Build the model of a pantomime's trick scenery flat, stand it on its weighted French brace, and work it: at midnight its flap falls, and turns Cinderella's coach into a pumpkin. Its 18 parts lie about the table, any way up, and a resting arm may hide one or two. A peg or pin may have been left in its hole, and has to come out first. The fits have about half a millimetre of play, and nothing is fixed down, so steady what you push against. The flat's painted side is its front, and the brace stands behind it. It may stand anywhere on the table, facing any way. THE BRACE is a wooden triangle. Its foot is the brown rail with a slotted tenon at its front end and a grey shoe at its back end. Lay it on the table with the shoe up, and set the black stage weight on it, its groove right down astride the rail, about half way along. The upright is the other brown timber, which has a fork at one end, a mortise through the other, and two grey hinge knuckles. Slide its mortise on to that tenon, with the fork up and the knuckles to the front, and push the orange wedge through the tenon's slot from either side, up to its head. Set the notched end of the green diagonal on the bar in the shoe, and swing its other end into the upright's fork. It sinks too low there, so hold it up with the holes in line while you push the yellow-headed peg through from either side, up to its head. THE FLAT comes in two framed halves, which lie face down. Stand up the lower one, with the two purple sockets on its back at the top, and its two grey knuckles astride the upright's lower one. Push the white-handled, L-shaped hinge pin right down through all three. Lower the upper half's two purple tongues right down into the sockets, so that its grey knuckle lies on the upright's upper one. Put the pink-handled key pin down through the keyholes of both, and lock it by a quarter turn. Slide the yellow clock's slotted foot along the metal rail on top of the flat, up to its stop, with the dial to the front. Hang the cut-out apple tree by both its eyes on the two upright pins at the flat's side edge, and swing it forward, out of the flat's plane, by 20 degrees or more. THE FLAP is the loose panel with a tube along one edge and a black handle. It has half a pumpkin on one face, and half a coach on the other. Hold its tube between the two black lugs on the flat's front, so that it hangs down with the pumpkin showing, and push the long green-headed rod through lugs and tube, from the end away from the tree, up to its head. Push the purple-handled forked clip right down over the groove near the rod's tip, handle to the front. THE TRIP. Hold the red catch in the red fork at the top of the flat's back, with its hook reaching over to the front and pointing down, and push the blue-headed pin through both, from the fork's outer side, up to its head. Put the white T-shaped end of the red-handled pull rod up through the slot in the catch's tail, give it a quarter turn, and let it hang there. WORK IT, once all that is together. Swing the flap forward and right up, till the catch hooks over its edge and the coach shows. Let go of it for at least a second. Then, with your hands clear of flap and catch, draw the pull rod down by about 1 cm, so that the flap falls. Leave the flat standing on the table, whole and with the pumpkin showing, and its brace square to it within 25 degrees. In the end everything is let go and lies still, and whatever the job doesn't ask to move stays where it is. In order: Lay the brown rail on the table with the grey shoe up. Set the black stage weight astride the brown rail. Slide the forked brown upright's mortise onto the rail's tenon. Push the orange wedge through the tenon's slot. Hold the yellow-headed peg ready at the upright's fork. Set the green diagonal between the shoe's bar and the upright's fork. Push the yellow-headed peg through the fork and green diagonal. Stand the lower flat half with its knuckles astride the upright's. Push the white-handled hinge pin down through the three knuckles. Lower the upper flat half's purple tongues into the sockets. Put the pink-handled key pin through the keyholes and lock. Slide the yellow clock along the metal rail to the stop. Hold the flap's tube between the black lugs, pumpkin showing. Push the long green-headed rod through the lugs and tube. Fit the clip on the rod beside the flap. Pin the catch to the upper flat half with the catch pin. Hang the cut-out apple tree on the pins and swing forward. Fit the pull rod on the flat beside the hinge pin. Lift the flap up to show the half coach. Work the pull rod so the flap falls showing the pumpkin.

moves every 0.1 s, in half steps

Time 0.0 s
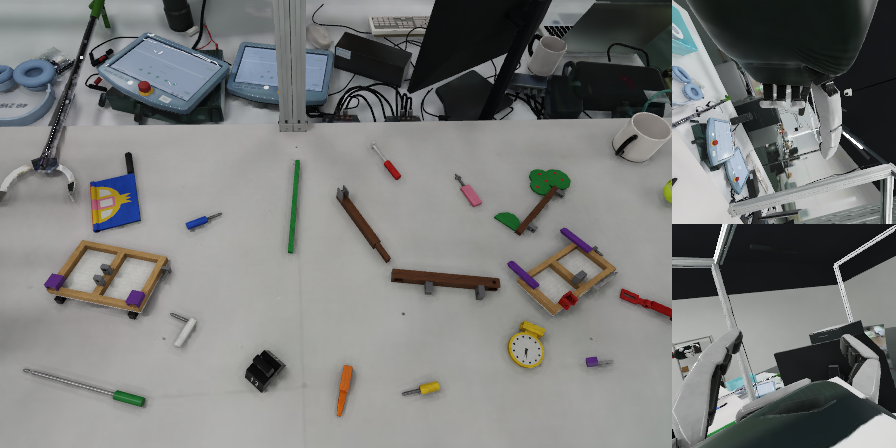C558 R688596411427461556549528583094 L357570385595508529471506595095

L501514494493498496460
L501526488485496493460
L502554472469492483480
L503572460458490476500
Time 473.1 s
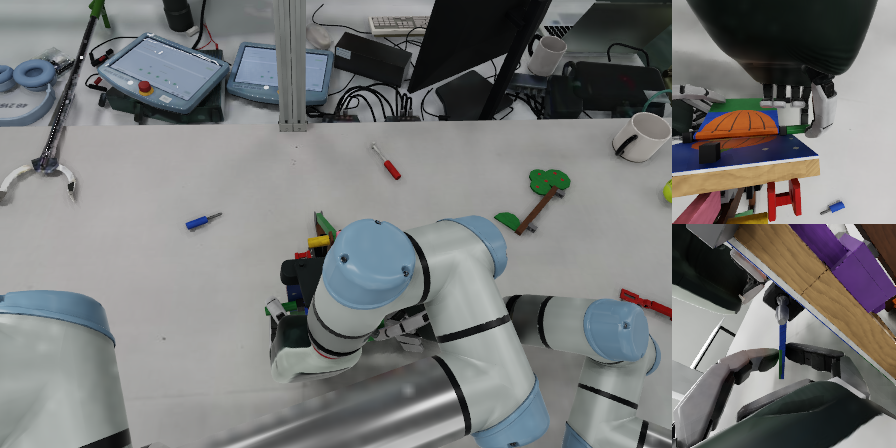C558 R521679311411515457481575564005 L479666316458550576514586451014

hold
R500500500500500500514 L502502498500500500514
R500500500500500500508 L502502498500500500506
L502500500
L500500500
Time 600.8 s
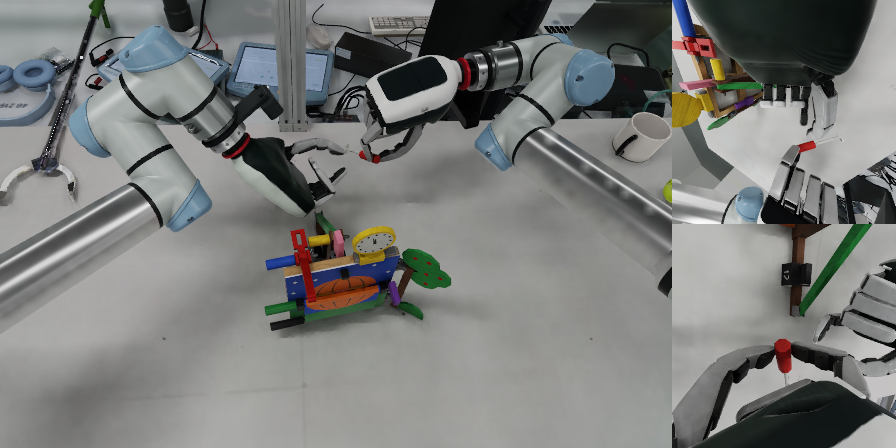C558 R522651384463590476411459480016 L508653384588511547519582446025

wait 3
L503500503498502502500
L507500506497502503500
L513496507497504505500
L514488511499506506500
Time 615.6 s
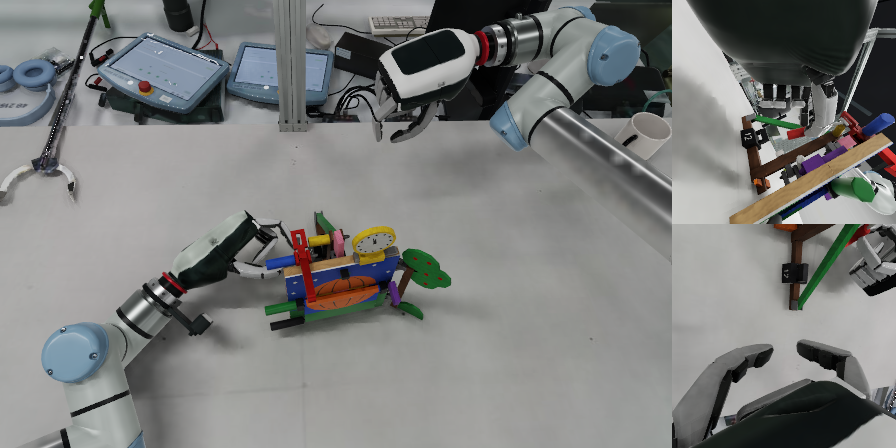C558 R526640387463590476411458480025 L488663340598505484517484597013

hold
hold
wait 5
L500500500498498500492
hold
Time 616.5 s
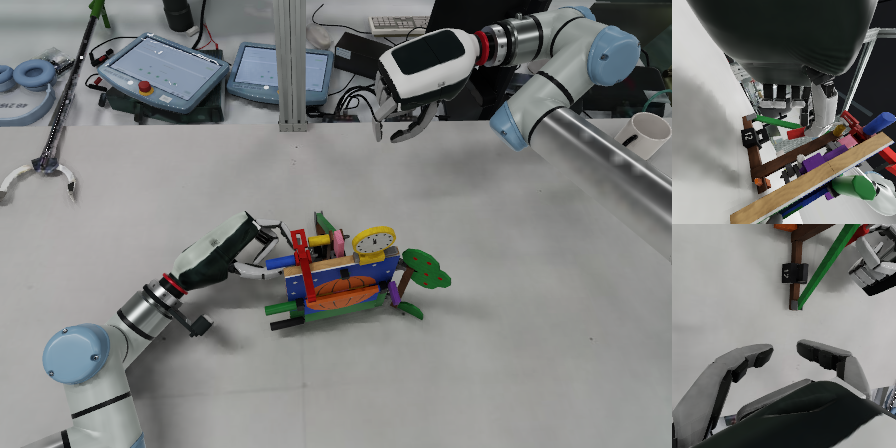C558 R526640387463590476411458480025 L488664340599506484517484597013

hold
L498500500500498500492
hold
hold
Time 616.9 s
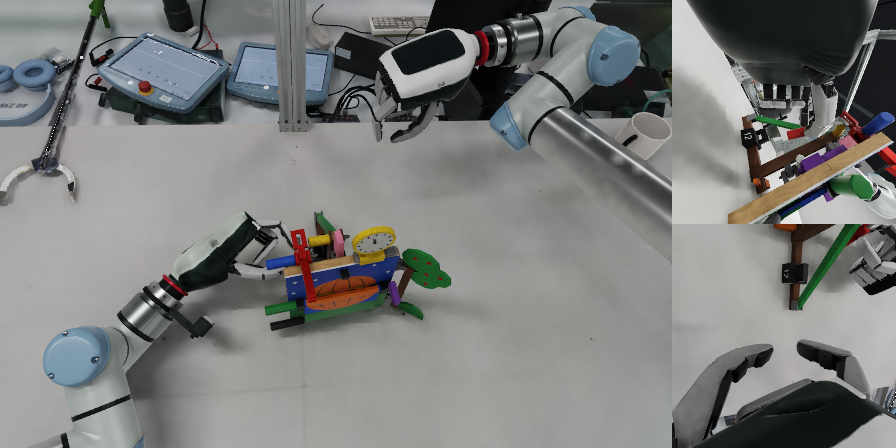C558 R526640387463590476411458480025 L488663339599505485516485598013

hold
L500500500500498500492
hold
hold
L500500500500498498492
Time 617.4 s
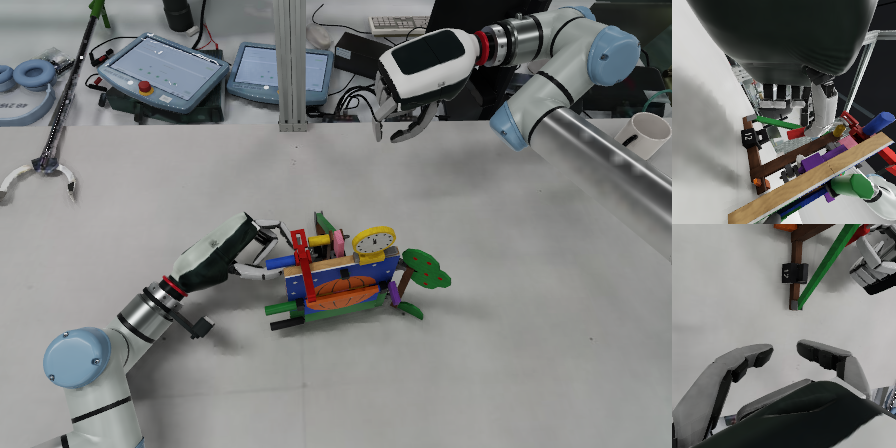C558 R526640387463590476411458480025 L488663339599505486515485598013

hold
hold
L500500500500498500492
hold
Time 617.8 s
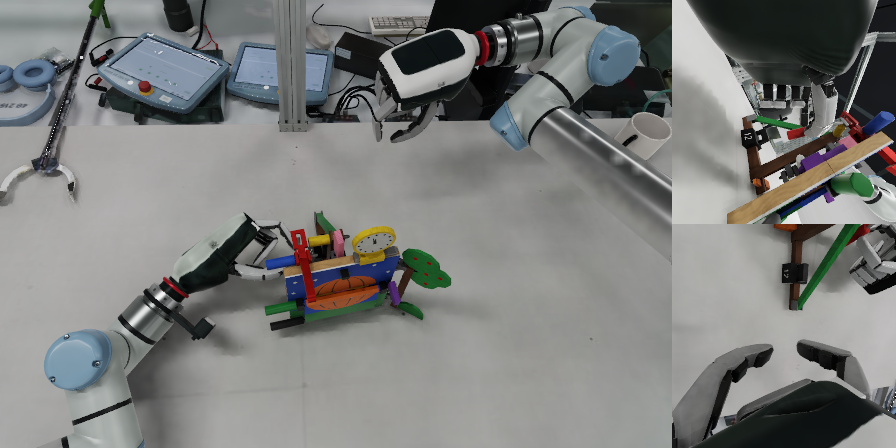C558 R526640387463590476411458480025 L488663339599504487514484598012

hold
L500500500500498500492
hold
hold
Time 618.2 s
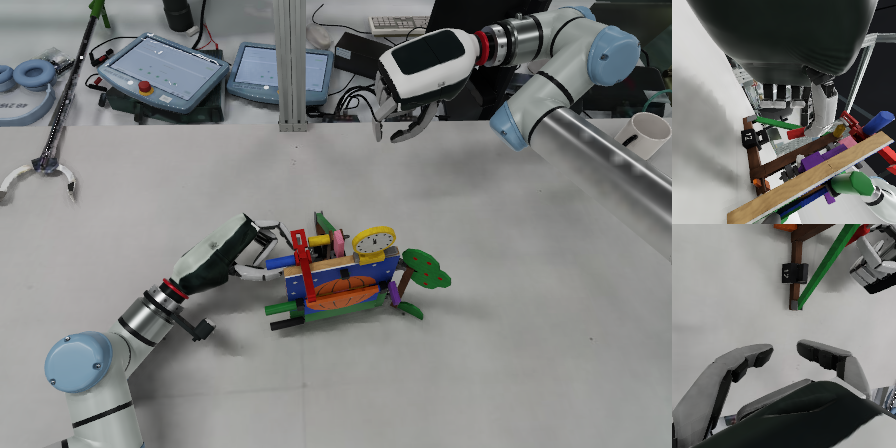C558 R526640387463590476411458480025 L488663339599504488513484598012

L500500500500498500492
hold
hold
L500500500500498500492
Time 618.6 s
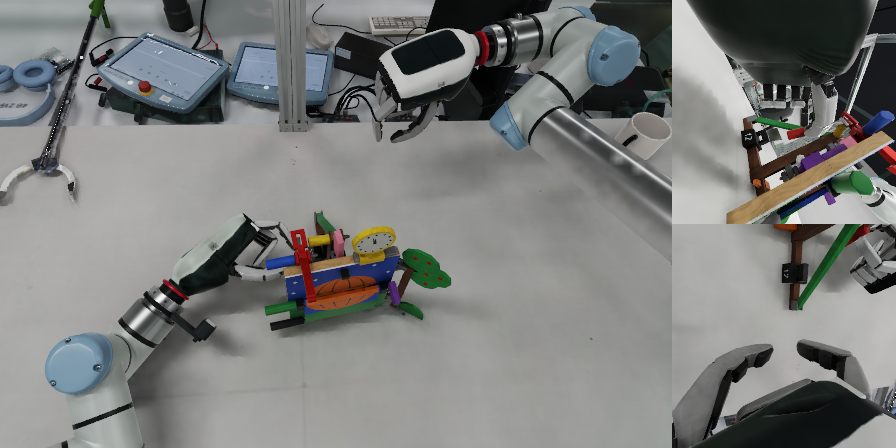C558 R526640387463590476411458480025 L488663339599504489512484598012

hold
L500498500500496500492
hold
hold
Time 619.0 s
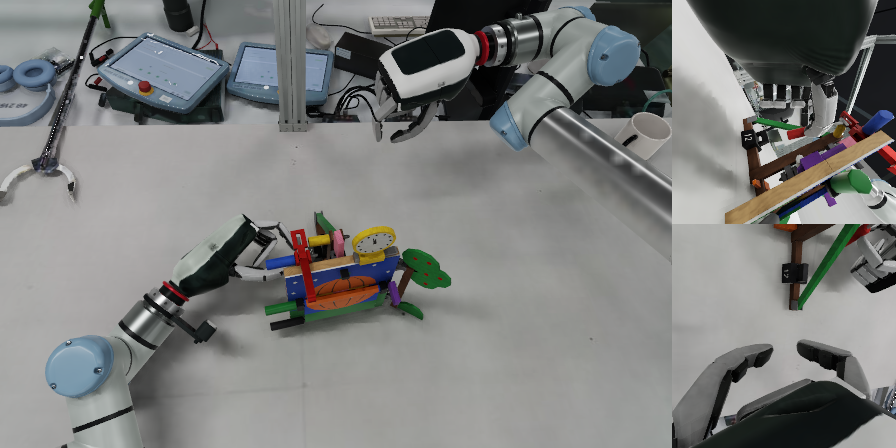C558 R526640387463590476411458480025 L488663339599504490510484598012

hold
L500500500500498498492
hold
hold
L500500500498498500492
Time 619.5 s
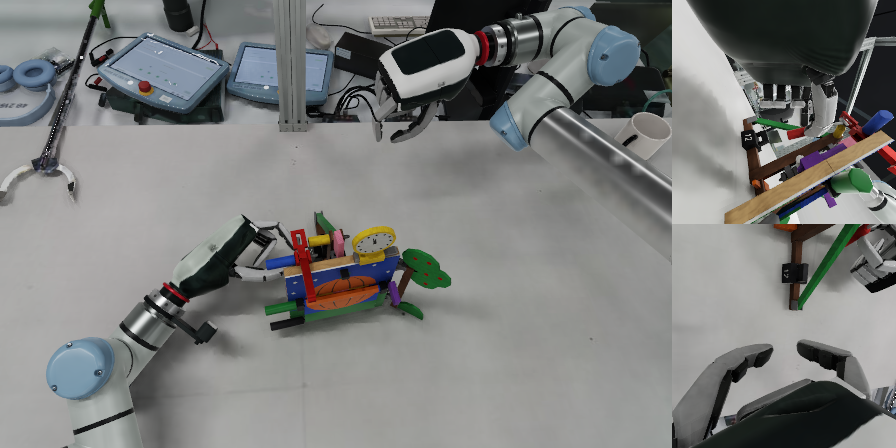C558 R526640387463590476411458480025 L488663339600504491509484598012

hold
hold
L500500500500498500492
hold
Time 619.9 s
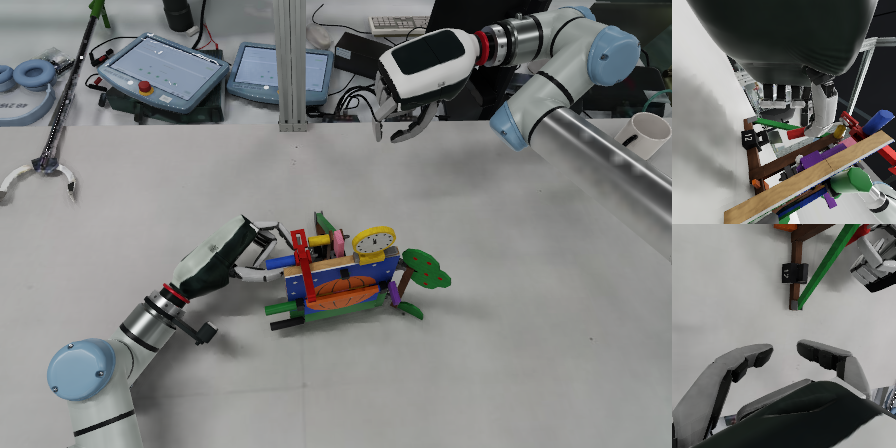C558 R526640387463590476411458480025 L488663339600504492508485598012

hold
L500500500500498500492
hold
hold
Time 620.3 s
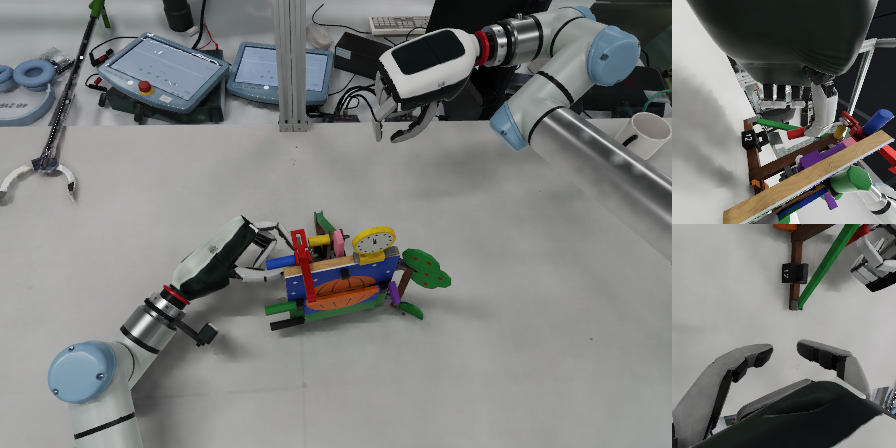C558 R526640387463590476411458480025 L488663339600503493507485599012

L500500500500498500492
hold
hold
L500498500500498500492
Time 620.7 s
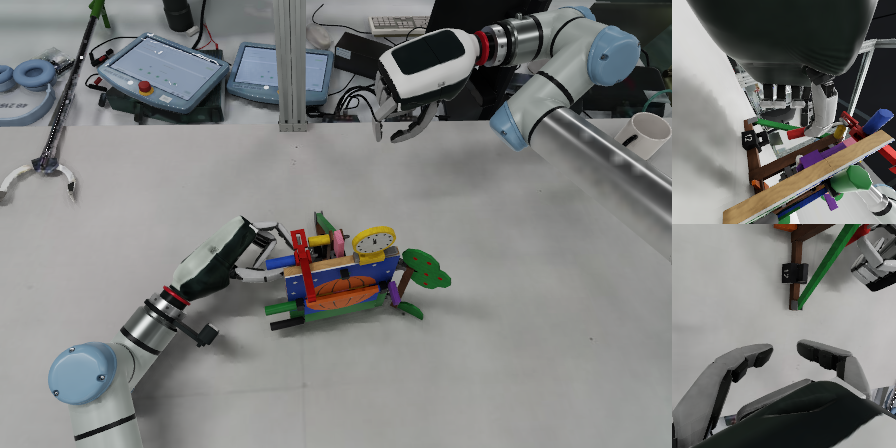C558 R526640387463590476411458480025 L488663339600503494507485599012

hold
hold
L500500500500498500492
hold
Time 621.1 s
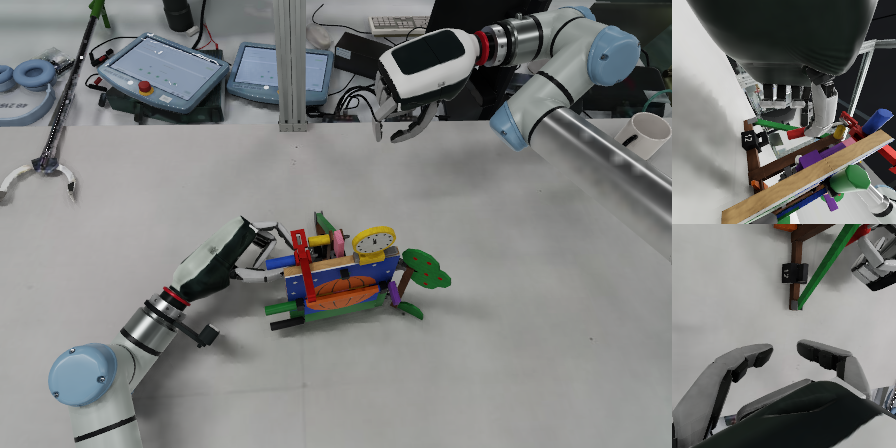C558 R526640387463590476411458480025 L488663339600503495506485599012

hold
L500500500500498500492
hold
L500500500500496500492
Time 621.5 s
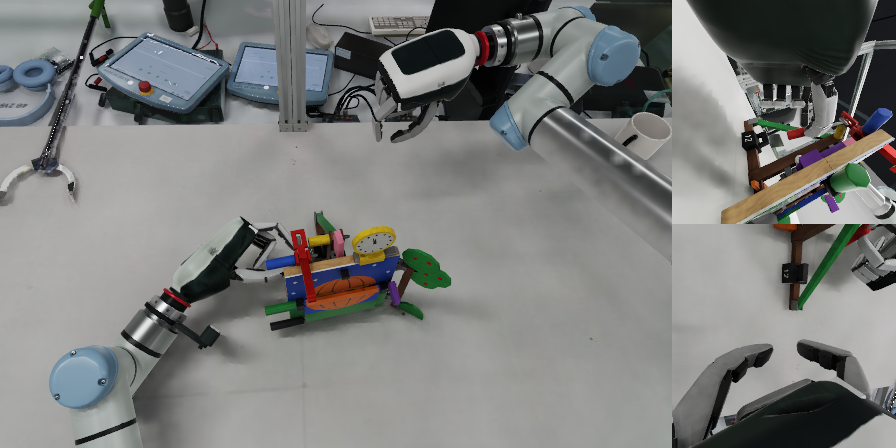C558 R526640387463590476411458480025 L488663339600503496505485599012

hold
hold
hold
L500500500500498498492
hold
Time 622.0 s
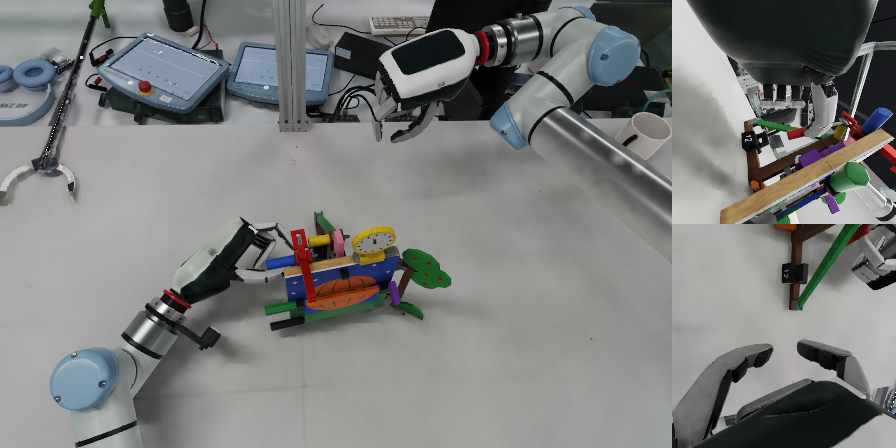C558 R526640387463590476411458480025 L488663339600503497503485599012

hold
L500500500500498500492
L502498500
L502494500
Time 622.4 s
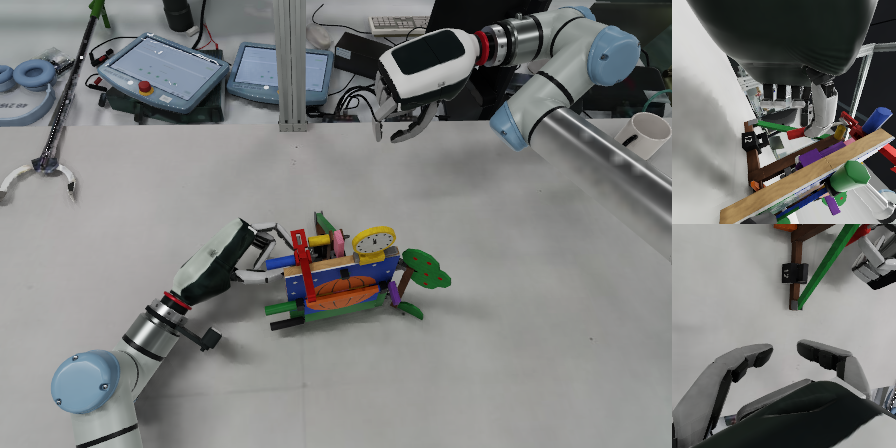C558 R526640387463590476411458480026 L488663339600503498502485599012

L500494502
L500494502
L498496502
L496496501
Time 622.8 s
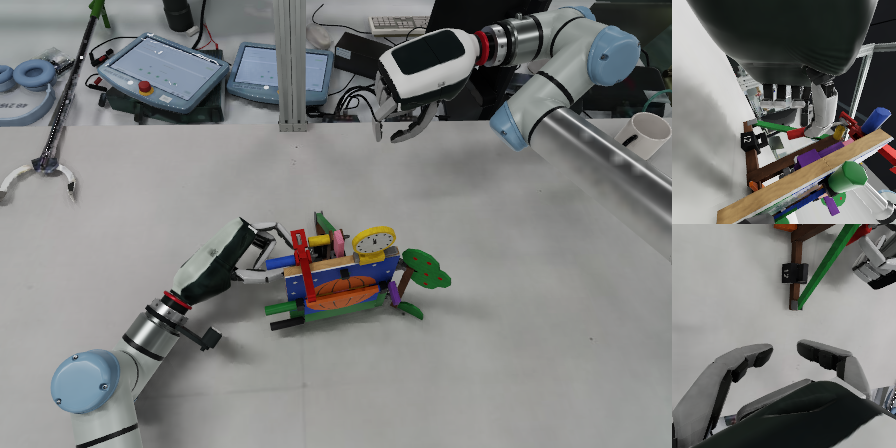C558 R526640387463590476411458480026 L488662339600503498502485599012

L498494500
L500496500
L500494500
L500496502
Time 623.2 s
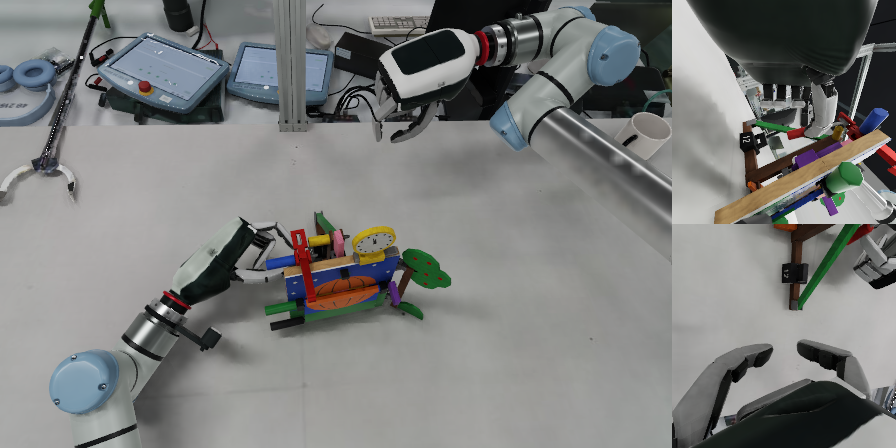C558 R526640387463590476411458480026 L488661339600503498502485599012

L500492502
L500490502
L500490502
L498496502
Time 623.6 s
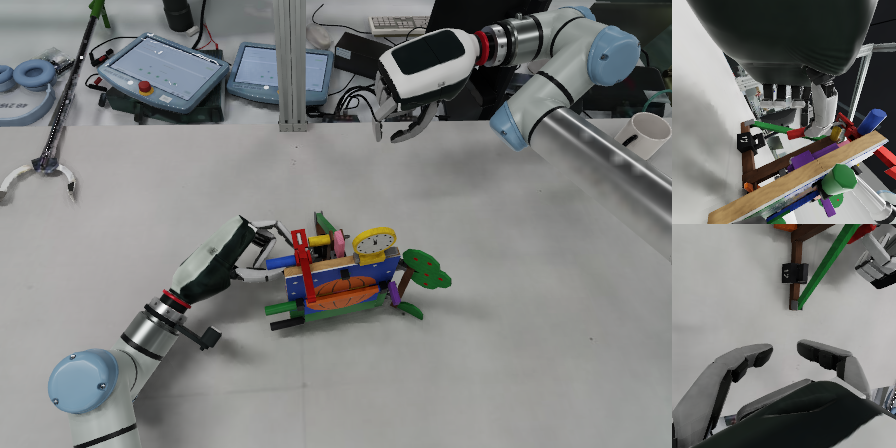C558 R526640387463590476411458480026 L489660339600503498502485599012

L497498503
L497498503
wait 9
L500496500
L500490500500498500492
L500486500
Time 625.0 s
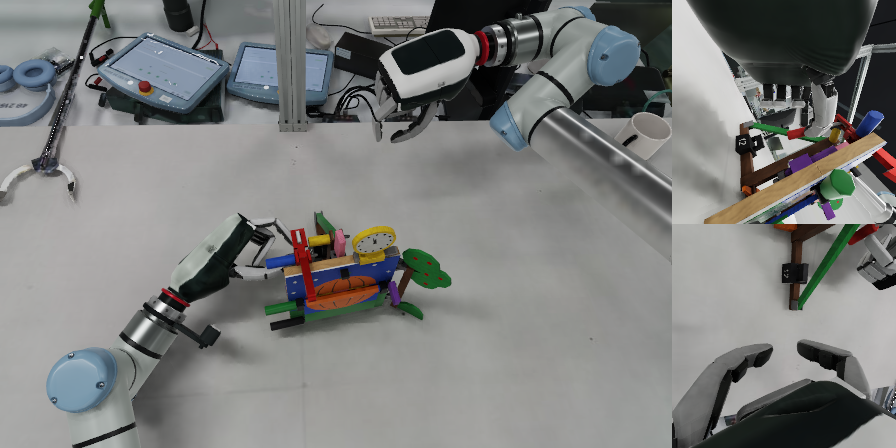C558 R526640387463590476411458480026 L488659340600503499501485599012

L500488500500496500492
L500494498
L500498498
L503502497
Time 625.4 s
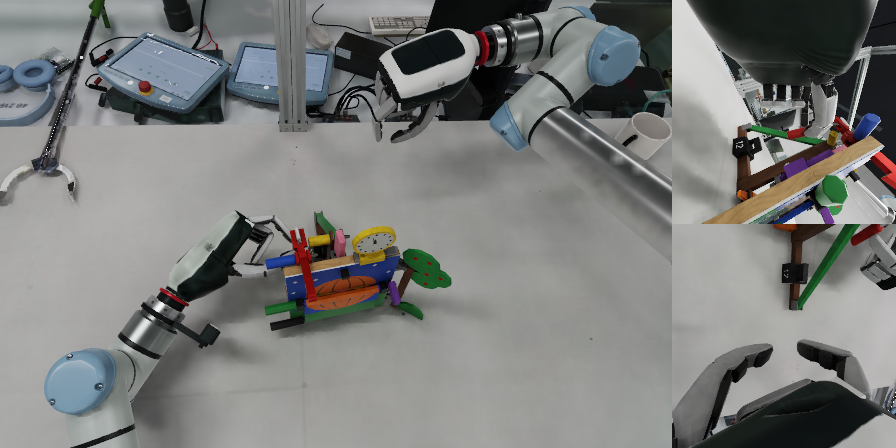C558 R526640387463590476411458480026 L488658340600503501500484599012

L503502497
L503502497
L503502497
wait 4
L500500500500508502492
L500500500500514502492
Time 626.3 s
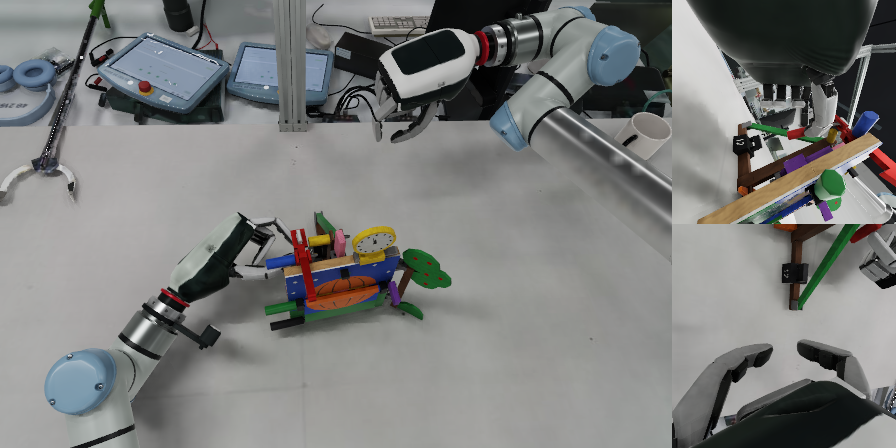C558 R526640387463590476411458480026 L488658339600503498503485599012

L499498504499520504492
L499498504499522504492
L499496504499524504492
L497500503499524506492
